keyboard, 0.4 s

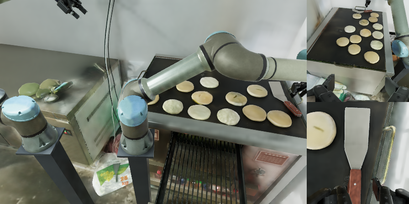R 755 618 770, 0 96 28, 100 0 1, 44. L -377 267 1026, 69 72 -9, -13 0 -99, 87. Camera 849, -1 65 76, 100 2 0

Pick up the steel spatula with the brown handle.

R> a11 f45 w1
